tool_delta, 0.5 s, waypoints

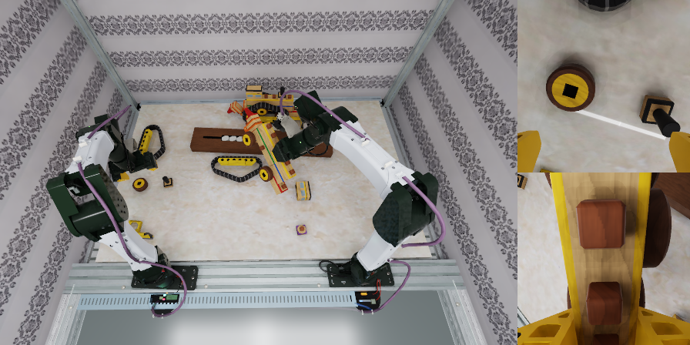R 60 652 433, -55 82 13, 71 38 59, 31. L -428 751 428, 1 99 11, 93 -5 37, 84. Camera 848, -1 87 49, 100 1 0

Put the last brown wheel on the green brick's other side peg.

R500500500500500500469 L508464522505488489501
